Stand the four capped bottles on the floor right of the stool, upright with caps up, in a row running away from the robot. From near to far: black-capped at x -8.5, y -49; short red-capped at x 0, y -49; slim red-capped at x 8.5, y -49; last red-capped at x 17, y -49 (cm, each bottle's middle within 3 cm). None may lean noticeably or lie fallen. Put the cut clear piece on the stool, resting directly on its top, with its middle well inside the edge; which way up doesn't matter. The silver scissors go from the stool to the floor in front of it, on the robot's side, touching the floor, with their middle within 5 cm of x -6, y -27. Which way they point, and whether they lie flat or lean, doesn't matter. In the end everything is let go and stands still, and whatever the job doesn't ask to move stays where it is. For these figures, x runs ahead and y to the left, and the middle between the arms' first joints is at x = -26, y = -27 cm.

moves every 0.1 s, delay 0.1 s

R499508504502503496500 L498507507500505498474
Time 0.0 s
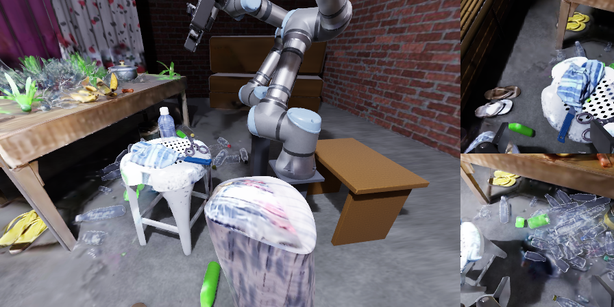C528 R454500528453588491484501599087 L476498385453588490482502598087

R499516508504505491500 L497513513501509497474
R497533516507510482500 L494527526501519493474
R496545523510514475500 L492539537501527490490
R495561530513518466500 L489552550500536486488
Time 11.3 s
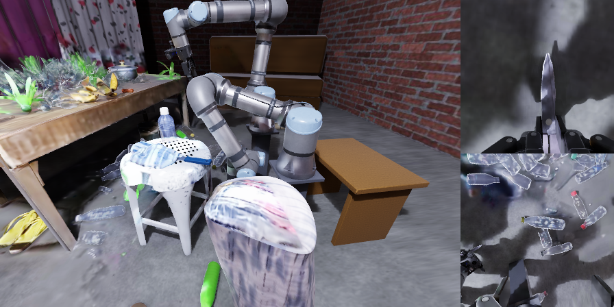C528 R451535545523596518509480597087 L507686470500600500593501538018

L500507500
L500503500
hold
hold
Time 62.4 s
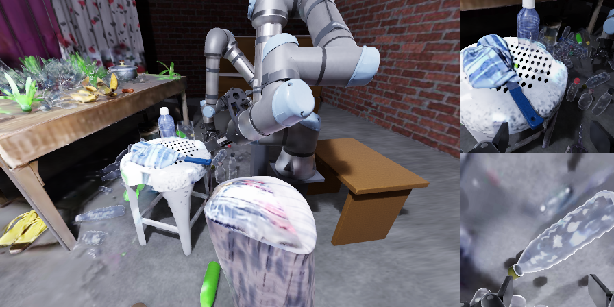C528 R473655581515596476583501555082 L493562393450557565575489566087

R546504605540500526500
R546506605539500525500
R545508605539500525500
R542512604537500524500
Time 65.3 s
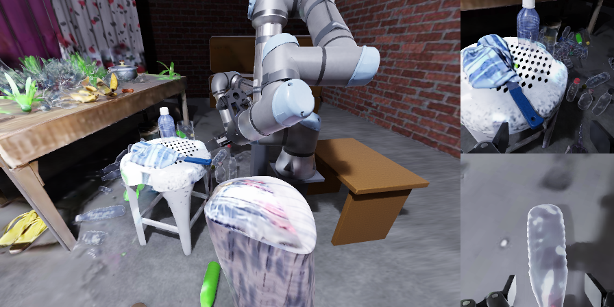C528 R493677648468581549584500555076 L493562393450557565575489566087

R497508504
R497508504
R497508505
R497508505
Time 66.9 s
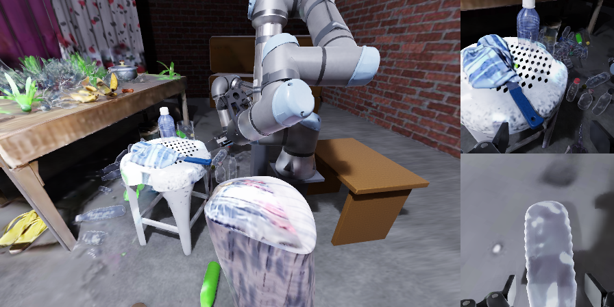C528 R490685653468581550584500555070 L493562393450557565575489566087

R500500500500500500460
R500499500500500500460
R500499500500500500460
R500499500500500500460
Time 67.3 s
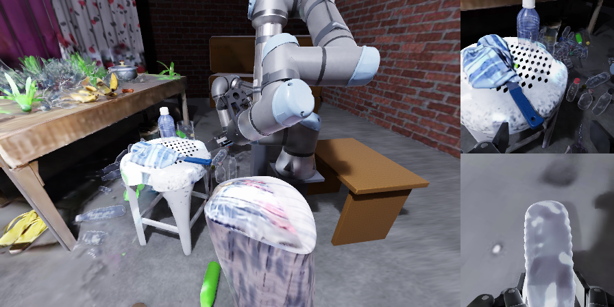C528 R490686653468581550584500555054 L493562393450557565575489566087

R500499500500500500460
hold
R500490500
R500481500
R499465497
R498451496499500500490
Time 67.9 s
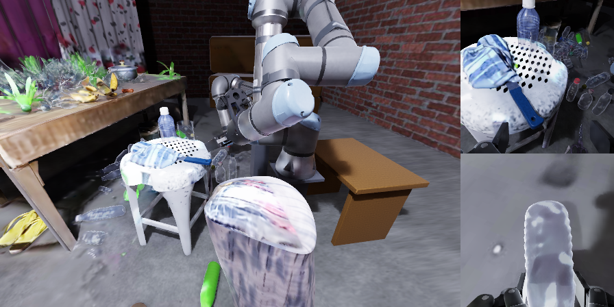C528 R490684653468581549584500555054 L493562393450557565575489566087

R495445485496500498490
R491442474493500496490
R485446454488499492490
R479450436483499489490
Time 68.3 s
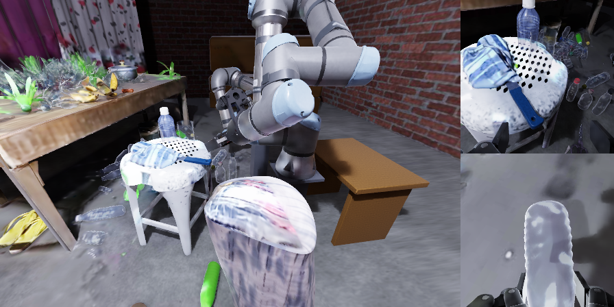C528 R489672650469583547584500555054 L493562393450557565575489566087

R474456420479499486490
R471460408477499484490
R470465400475498483490
R469469395474498482490
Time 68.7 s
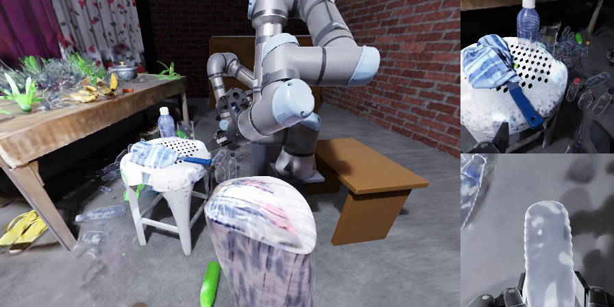C528 R482661632478592532583500556054 L493562393450557565575489566087

R468473392473498481490
R468475391473498481490
R468477390473499480490
R468479390473499480490
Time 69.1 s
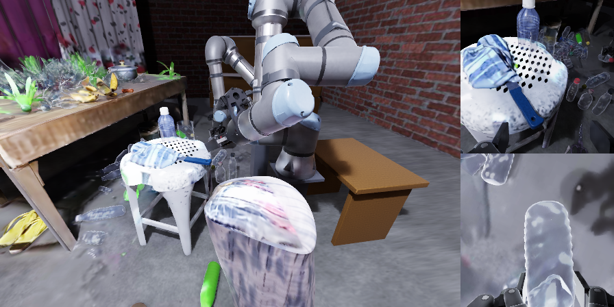C528 R473654604494600507582501557054 L493562393450557565575489566087

R467480390473499480490
R466480390473499480490
R466481390472499480490
R465482389472499480490
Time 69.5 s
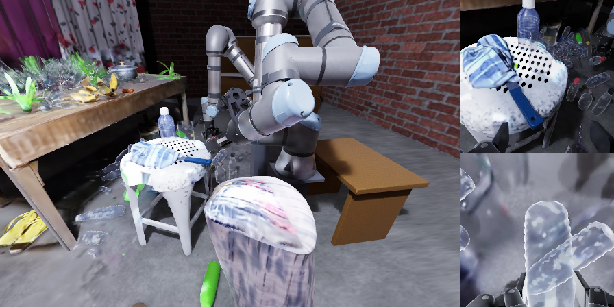C528 R466651581509599487582500558054 L493562393450557565575489566087

R465484389472498480490
R464485389472498480490
R465489389473498480490
R466492389473498479490
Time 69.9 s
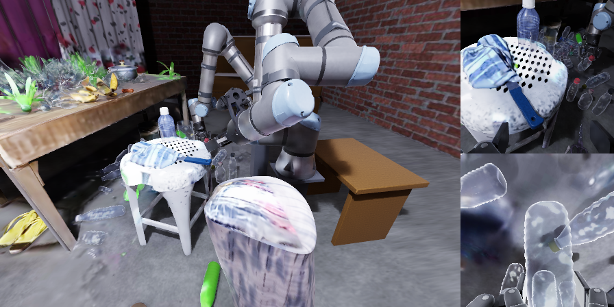C528 R457647554525590465581501559054 L493562393450557565575489566087

R469497392473499479490
R473501394474499479490
R479511408477499482490
R484519420480499484490
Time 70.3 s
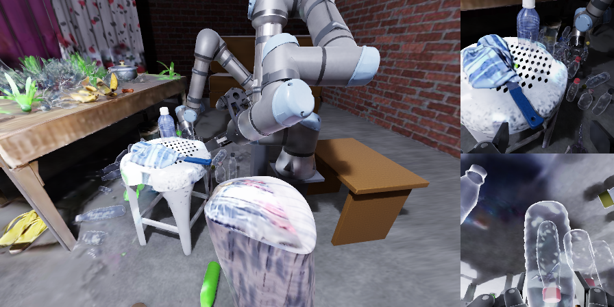C528 R450646528540574447580500560054 L493562393450557565575489566087

R489529441485499488490
R493537457489499491490
R496539473493499495490
R498538484496500497490
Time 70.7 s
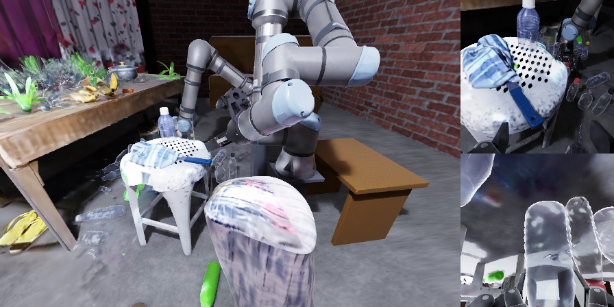C528 R446652512548561437580500561054 L493562393450557565575489566087

R499528492
R499518496
R499510498
R500505499
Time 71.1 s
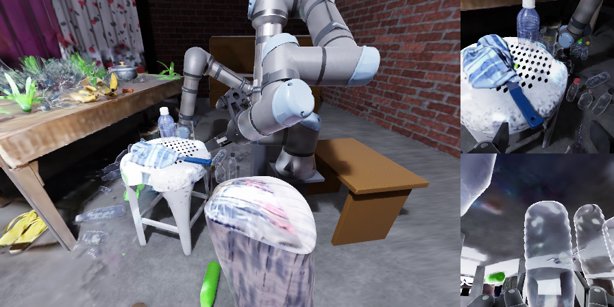C528 R446660510549559436580500561054 L493562393450557565575489566087

R500502499
hold
hold
hold
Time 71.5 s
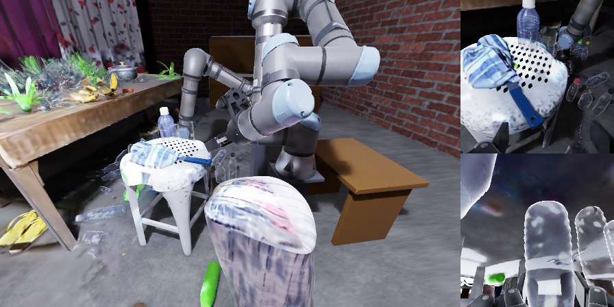C528 R446661509549559436580500561054 L493562393450557565575489566087

hold
R500504500
R500509500
R500513500
R499516500
R500515500
R500513500
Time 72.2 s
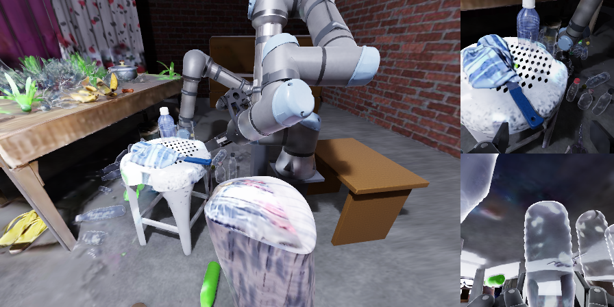C528 R446663509549559436580500561054 L493562393450557565575489566087

R500510500
R500508500
R500505500500500500515
R500503501500500500515
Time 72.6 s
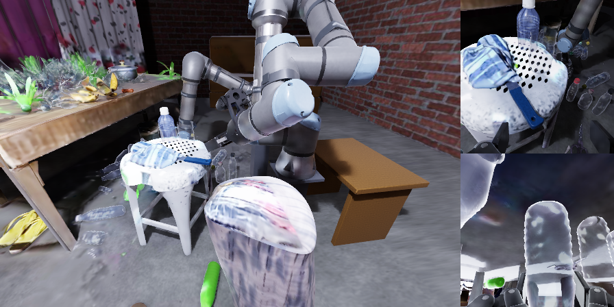C528 R446666509549559436580500561054 L493562393450557565575489566087

R499502501500500500515
R499501501500500500515
R494494507500500500511
R490488514
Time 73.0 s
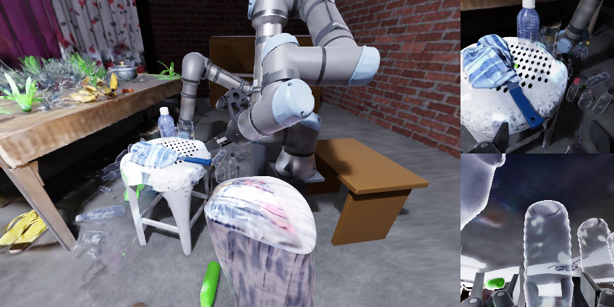C528 R446667509549559436580500561069 L493562393450557565575489566087

R480475527500500500519
R470463538500500500519
R465447545500500500520
R463434548500500500520
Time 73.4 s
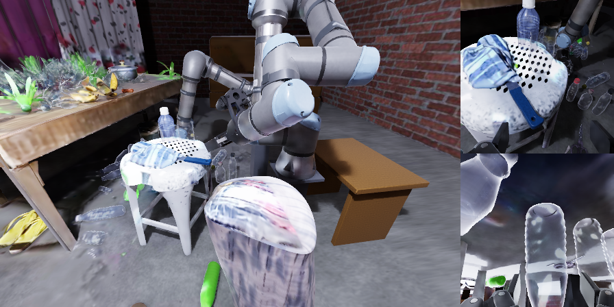C528 R442662515549559436580500561075 L493562393450557565575489566087

R466426543500500500506
R471423538
R477429530
R482437524
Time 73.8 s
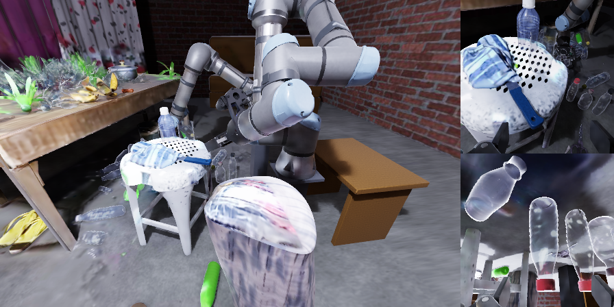C528 R434646525549558436580499560088 L493562393450557565575489566087

R488455517
R492470511
R495483506
R497490503
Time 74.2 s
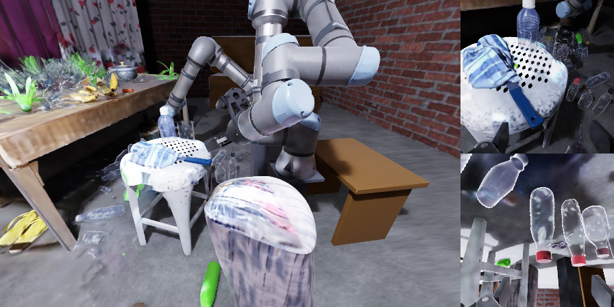C528 R430634530549558436580499560088 L493562393450557565575489566087

R498494501
R499496501
R499498500
R500499500
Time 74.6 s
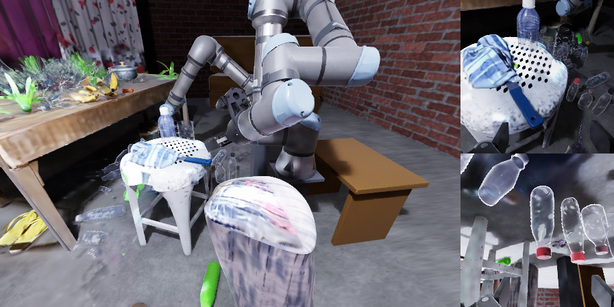C528 R430633530549558436580499561088 L493562393450557565575489566087

hold
hold
hold
hold
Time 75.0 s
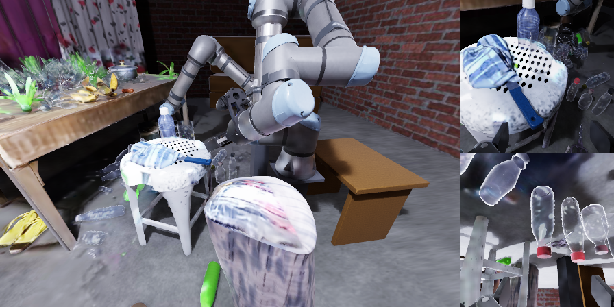C528 R430632530549559436580500561088 L493562393450557565575489566087

hold
hold
hold
hold
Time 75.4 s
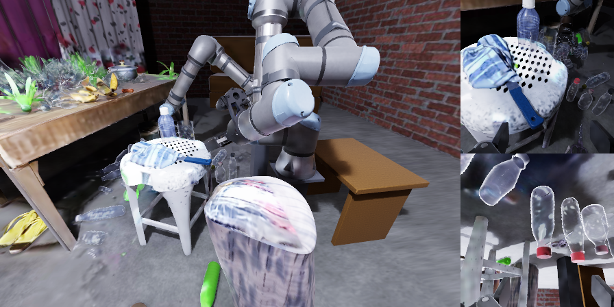C528 R430632530549559436580500561088 L493562393450557565575489566087

hold
hold
hold
hold
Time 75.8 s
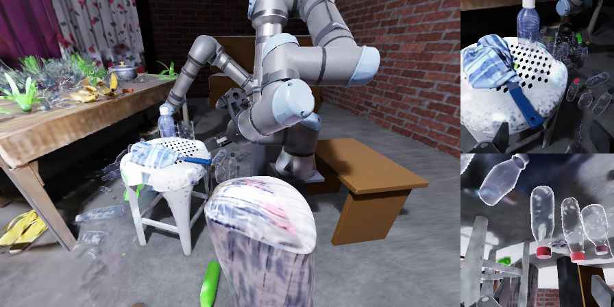C528 R430632530549559436580500561088 L493562393450557565575489566087

done
